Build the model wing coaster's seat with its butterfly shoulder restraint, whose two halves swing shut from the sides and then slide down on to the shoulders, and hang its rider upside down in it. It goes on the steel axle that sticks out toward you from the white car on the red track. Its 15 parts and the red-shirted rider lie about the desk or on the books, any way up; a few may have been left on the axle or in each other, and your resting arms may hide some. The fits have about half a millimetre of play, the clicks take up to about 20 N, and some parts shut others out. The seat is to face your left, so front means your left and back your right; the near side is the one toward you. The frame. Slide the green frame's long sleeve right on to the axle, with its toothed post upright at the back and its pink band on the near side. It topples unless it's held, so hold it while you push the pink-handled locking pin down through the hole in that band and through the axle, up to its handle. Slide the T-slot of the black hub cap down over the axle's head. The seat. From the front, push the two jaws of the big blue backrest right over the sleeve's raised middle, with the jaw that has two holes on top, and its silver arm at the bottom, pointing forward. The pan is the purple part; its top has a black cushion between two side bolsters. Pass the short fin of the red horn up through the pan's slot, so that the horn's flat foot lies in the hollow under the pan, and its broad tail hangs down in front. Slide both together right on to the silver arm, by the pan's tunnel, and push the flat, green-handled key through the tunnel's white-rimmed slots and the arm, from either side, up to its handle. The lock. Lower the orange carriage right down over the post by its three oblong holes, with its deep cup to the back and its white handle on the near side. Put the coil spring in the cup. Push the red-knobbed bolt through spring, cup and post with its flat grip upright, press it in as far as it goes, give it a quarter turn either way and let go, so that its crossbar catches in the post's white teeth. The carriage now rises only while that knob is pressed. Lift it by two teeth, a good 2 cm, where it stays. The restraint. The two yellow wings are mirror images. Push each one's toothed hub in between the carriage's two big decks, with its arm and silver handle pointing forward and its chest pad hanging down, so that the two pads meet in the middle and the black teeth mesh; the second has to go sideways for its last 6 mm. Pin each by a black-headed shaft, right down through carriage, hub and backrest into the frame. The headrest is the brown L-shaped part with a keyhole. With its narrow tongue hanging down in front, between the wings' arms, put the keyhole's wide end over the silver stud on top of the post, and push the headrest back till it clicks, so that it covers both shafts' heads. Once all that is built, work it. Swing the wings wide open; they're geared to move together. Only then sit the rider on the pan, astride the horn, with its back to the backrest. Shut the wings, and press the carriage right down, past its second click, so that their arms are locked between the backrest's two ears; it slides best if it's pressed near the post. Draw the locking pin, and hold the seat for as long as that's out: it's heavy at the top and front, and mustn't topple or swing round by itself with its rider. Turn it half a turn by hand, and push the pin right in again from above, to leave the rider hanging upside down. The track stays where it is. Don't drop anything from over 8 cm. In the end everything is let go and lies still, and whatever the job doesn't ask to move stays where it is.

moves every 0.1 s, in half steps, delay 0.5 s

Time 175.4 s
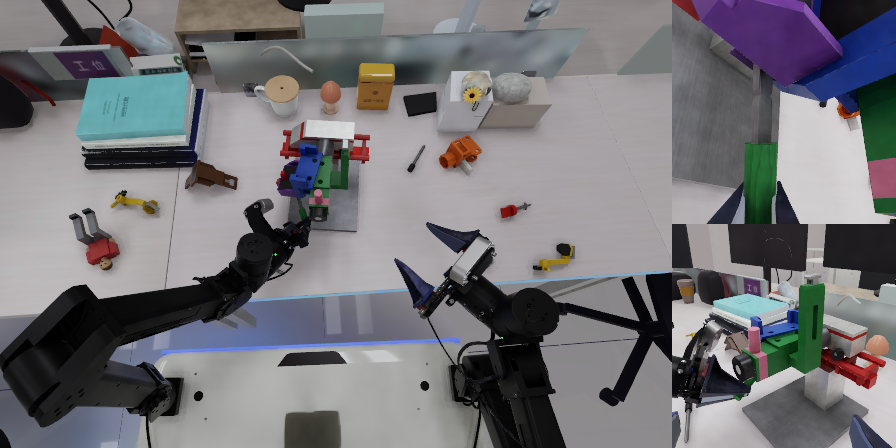C567 R534640295426499567567503574086 L489678320549536579563422497014

L497470514508494492490
L497470518508494492490
L497470522508494492490
L497470524508494492490
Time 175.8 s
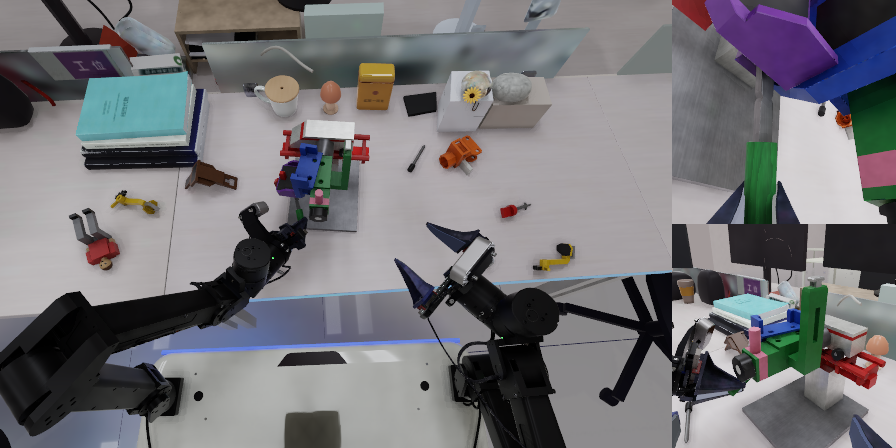C567 R534640295426499567567503574086 L488676319547534582561421498014

L499470528510494493490
L498468532510494493490
L498466534510494493490
L496466538510494493490
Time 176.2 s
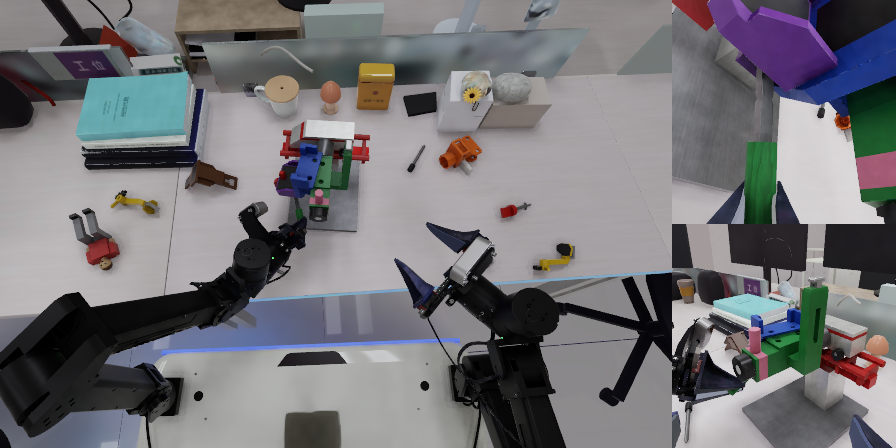C567 R534640295426499567567503574086 L488676320547534582561421498014

L496466538511492491490
L492462534511490491490
L490460530512490491490
L490462530512490491490
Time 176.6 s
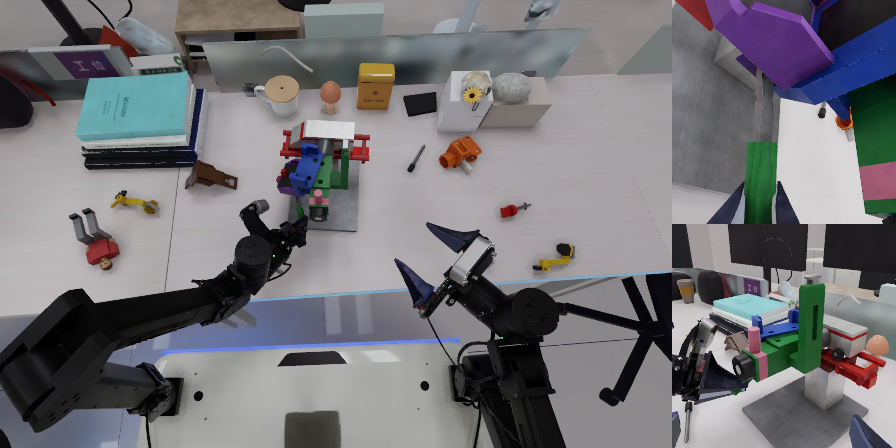C567 R534640295426499567567503574086 L488677321547535581562421498014

L490460530512490491490
L490460530512490491490
L490460530511488491490
L490460530511488491490
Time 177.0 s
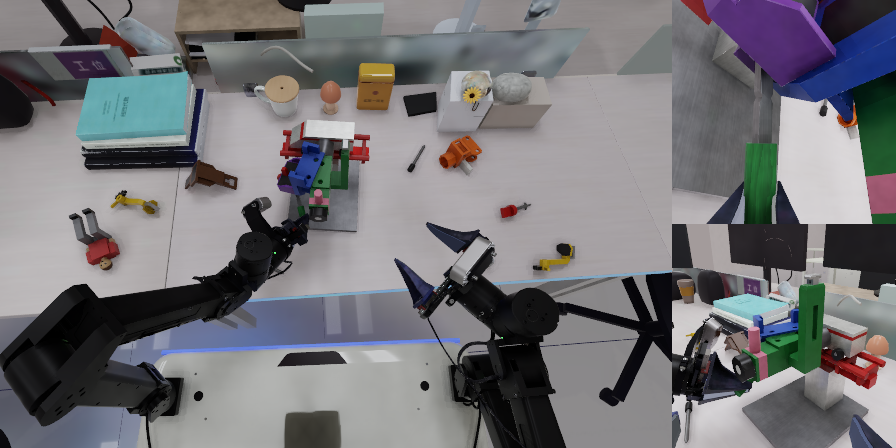C567 R534640295426499567567503574086 L489677322548535580562421497014

L490460530512488491490
L491460528512488491490
L491460528512488491490
L489460521513488489490
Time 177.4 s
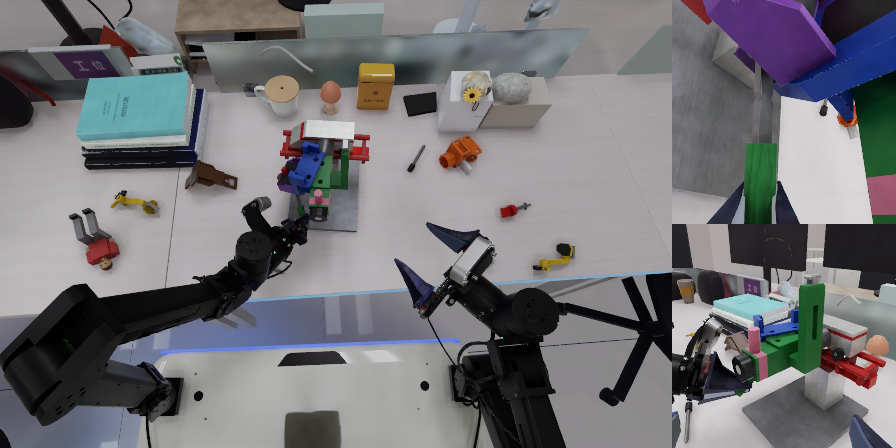C567 R534640295426499567567503574086 L489678322548535580562422497014

L489460513513488489490
L490460505512488491490
L488462501512488491490
L492464506511490491490
L495466510509494490490
L497470514509494490490
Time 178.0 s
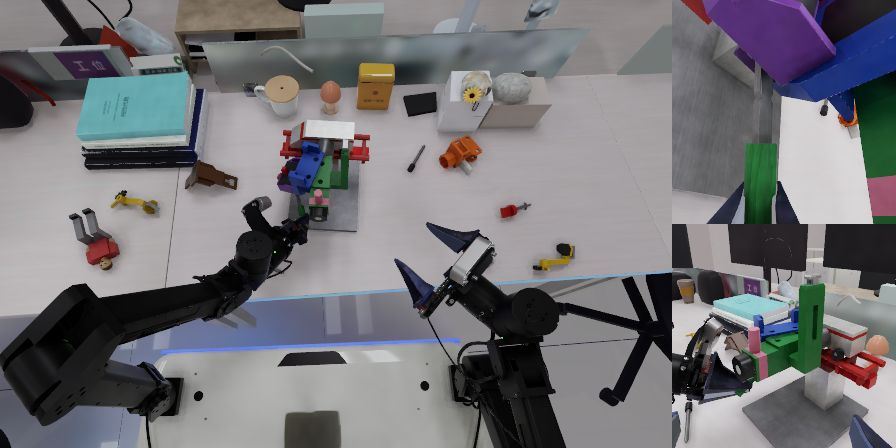C567 R534640295426499567567503574086 L489678322548535580562422497014

L499472516508496492490
L499470520508496492490
L499470524508496492490
L499470526508496492490
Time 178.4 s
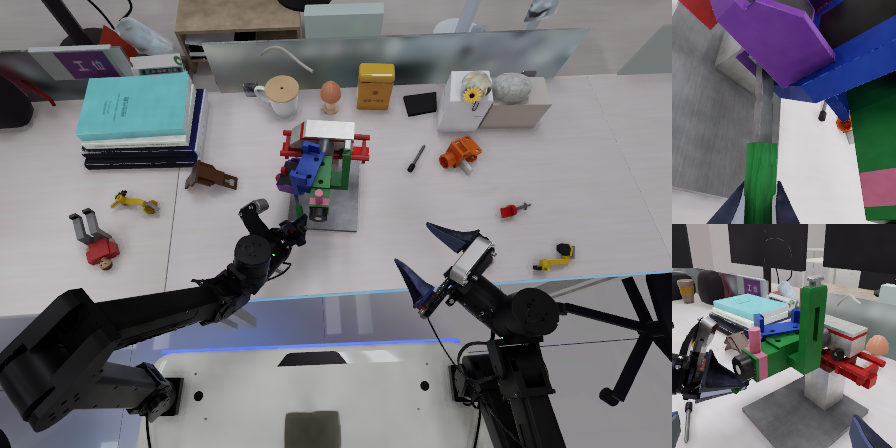C567 R534640295426499567567503574086 L488676321546534582561421498014

L501472526508496492490
L507474518508498492490
L507474512508500492490
L503474510508498492490
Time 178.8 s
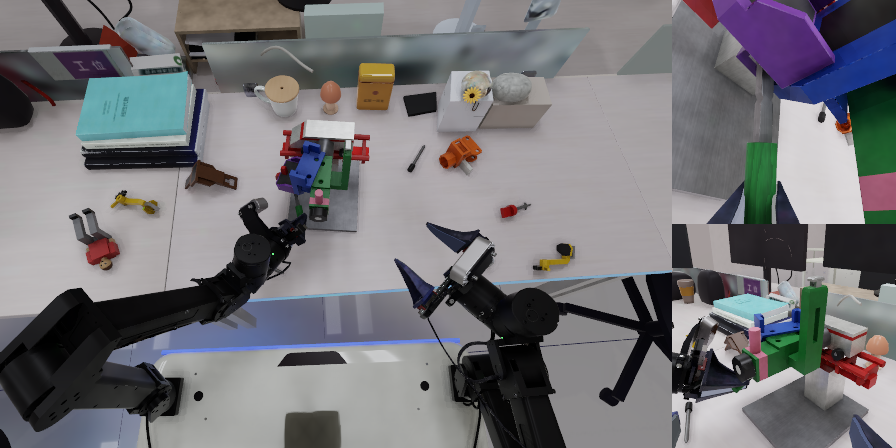C567 R534640295426499567567503574086 L488676322546534582561421498014

L503472510508498492490
L503472510508498494490
L503472510508498494490
L503474510508498494490
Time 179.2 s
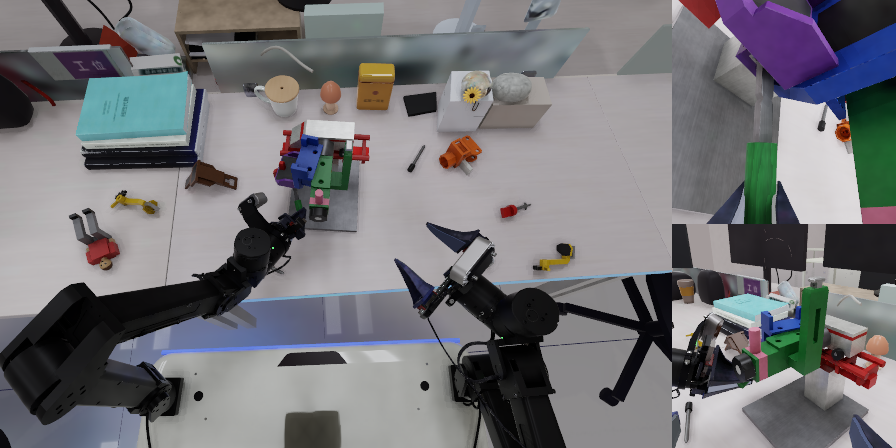C567 R534640295426499567567503574086 L487676325545533583561421499014

L502476508508498494490
L502476508508498494490
L497470512510496493490
L493464516512492493490
L489458521514490493490
L485454525516488491490
L480448531516484491490
L478442537519482489490
L476444535519482489490
L476444535518482491490
L483452527516486493490
L487458521514488493490
L489462519512490493490
L489462519514490493490
L493466516512492495490
L495468512510494495490
L498472508510496495490
L500476506508498496490
L502478504508498496490
L502478504508498496490
L502478504508500496490
L502478504508500496490
L502478504508500496490
L502478504508500496490
L502478504508500496490
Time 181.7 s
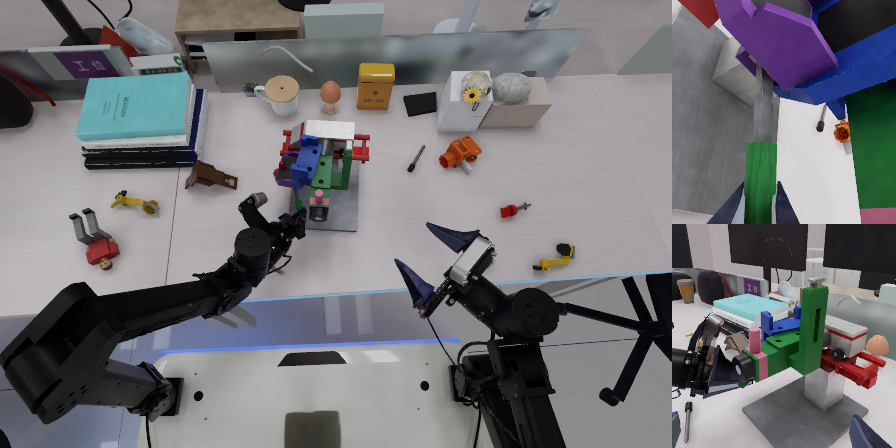C567 R534640295426499567567503574086 L488676325545533583560420499014

L502478504506500496490
L502480504506500496490
L502482504506500496490
L502482504506500496514
L502484504506500496512
L500490502502498498507
